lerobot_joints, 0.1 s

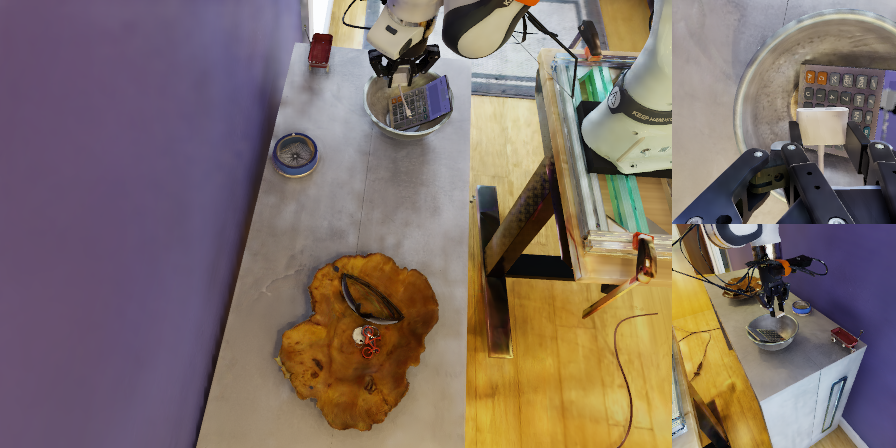R joints 30 10 -35 -146 -5 156 -98, 452 -68 130, 0 -14 -99, -99 -17 2, 36. Camera 531 664 899, 3 -45 -89, -100 -8 0
{"j1.pos": 29.8, "j2.pos": 10.4, "j3.pos": -34.7, "j4.pos": -146.4, "j5.pos": -5.1, "j6.pos": 156.2, "j7.pos": -98.4, "grip.pos": 42}

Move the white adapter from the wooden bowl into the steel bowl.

{"j1.pos": 27.7, "j2.pos": 12.6, "j3.pos": -33.5, "j4.pos": -144.2, "j5.pos": -2.7, "j6.pos": 157.6, "j7.pos": -103.0, "grip.pos": 0}
